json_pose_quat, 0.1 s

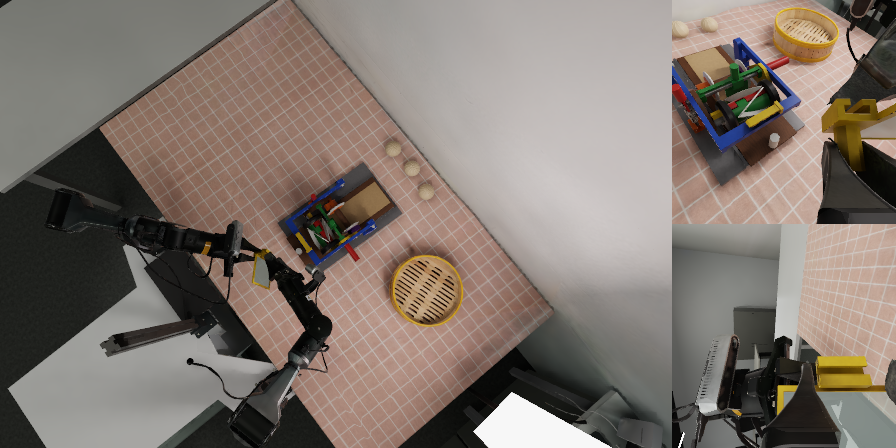R 259 -21 254, 5 96 -26, 8 -27 -96, 56. L 230 23 236, 54 -62 -57, -68 -72 15, 16. Camera 341 -178 1400, 9 11 -99, 78 -63 0
{"right": {"position": [0.259, -0.021, 0.254], "rotation": [0.605, -0.795, -0.017, -0.047], "gripper": 0.056}, "left": {"position": [0.230, 0.023, 0.236], "rotation": [0.231, 0.834, -0.294, 0.405], "gripper": 0.016}}

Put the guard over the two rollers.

{"right": {"position": [0.255, -0.034, 0.256], "rotation": [0.600, -0.798, -0.018, -0.046]}, "left": {"gripper": 0.000}}
